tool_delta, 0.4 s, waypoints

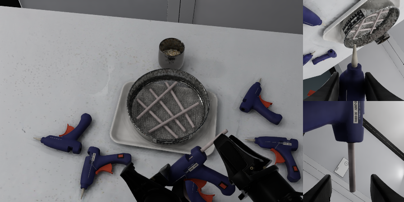R 123 476 245, -54 1 84, -54 -77 -34, 40. L 34 550 215, 25 53 81, -70 -48 52, 30. Camera 718, 0 82 57, 100 0 0

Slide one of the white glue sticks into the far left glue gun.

R484497463501490573536 L432540553511486509470
